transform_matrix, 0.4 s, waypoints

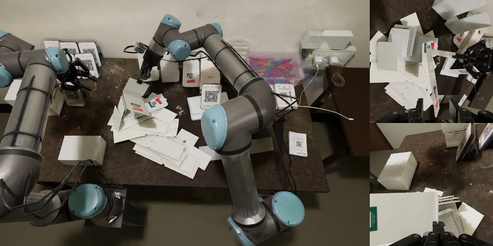R 540 238 220, -34 51 -79, 94 20 -28, 2. L 421 391 347, 2 -69 -72, 51 -61 60, 41. Camera -107 -8 1055, 46 3 -89, 4 -100 -1
right matrix: -0.014 0.940 -0.340 0.540 0.834 0.198 0.514 0.238 0.551 -0.276 -0.788 0.220; gripper: 0.002
left matrix: 0.858 0.513 0.024 0.421 0.385 -0.611 -0.691 0.391 -0.340 0.602 -0.722 0.347; gripper: 0.041

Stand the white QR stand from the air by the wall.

right matrix: 0.383 0.883 -0.272 0.549 0.815 -0.185 0.549 0.254 0.434 -0.432 -0.790 0.242; gripper: 0.000
left matrix: 0.857 0.514 0.023 0.421 0.385 -0.611 -0.692 0.391 -0.342 0.602 -0.722 0.347
